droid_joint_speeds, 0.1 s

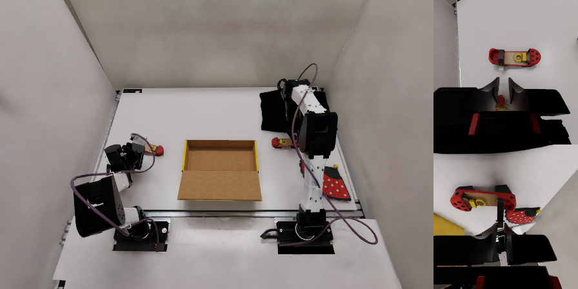R joints 2 133 118 -86 12 8, 373 -321 85, -18 -23 -96, -5 -97 24, 12. L joints 19 74 17 26 17 29, 314 374 58, 87 -2 -49, -18 -94 -28, 24. Camera -209 2 946, 54 2 -84, 1 -100 -2

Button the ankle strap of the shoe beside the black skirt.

[-0.02, -0.01, -0.02, 0.02, -0.04, -0.04, 1.00, 0.00, 0.00, 0.00, 0.00, 0.00, 0.00, 0.73]
